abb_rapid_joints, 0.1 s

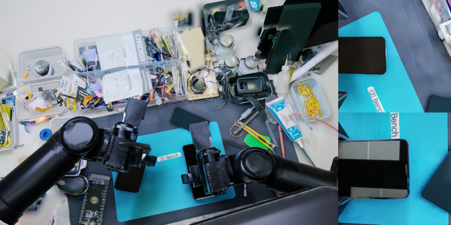R joints -4 -28 52 -111 -108 31 -88, 195 -50 24, -1 2 -100, -8 -100 -2, 79. L joints -40 40 -69 -99 124 63 71, 295 129 67, 0 -1 -100, -49 -87 1, 98. Camera 176 54 890, 26 -7 -96, -26 -96 0
T_ROB_R: MoveAbsJ [-3.7,-28.4,52.4,-110.9,-108.4,30.8,-88.1], vmax, fine, tool0;
T_ROB_R: g_MoveTo 79.4;
T_ROB_L: MoveAbsJ [-40.1,40.0,-69.1,-99.2,124.3,62.9,71.1], vmax, fine, tool0;
T_ROB_L: g_MoveTo 98.3;

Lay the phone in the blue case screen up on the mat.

T_ROB_R: MoveAbsJ [-4.3,-28.4,53.2,-109.5,-108.1,30.7,-87.7], vmax, fine, tool0;
T_ROB_R: g_MoveTo 58.3;
T_ROB_L: MoveAbsJ [-40.1,39.4,-69.7,-98.8,124.6,62.5,71.9], vmax, fine, tool0;
T_ROB_L: g_MoveTo 98.4;
